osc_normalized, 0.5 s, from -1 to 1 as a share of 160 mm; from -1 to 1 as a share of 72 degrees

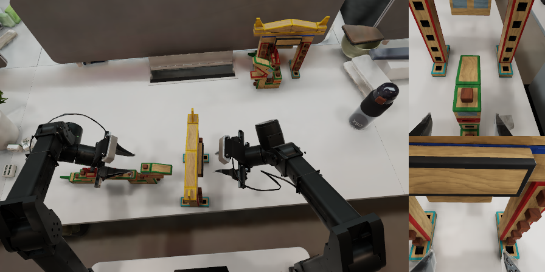R 332 -80 150, 12 84 -54, 99 -11 5, 54. L 345 194 162, -6 -87 -49, -100 8 -1, 48. Camera 39 -28 903, 46 -1 -89, -7 -100 -2

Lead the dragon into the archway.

[-0.001, 0.001, 0.002, -0.003, 0.003, 0.003, -0.23, -0.005, -0.066, -0.081, 0.002, 0.000, 0.003, -0.12]
